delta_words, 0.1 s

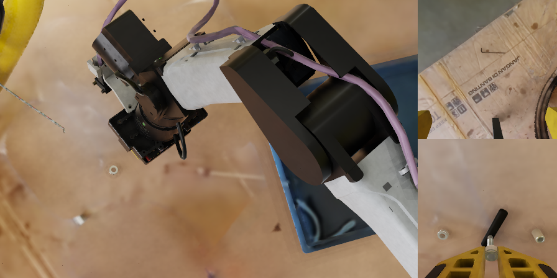R 187 1248 329, 1 100 -1, 78 0 63, 10. L -507 632 274, 0 89 46, 100 -2 3, 94. Camera 1289, 20 95 25, 98 -21 0

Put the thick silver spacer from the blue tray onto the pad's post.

R left 8 up 24 away 10 tipnear 1 close 10 L right 0 open 1
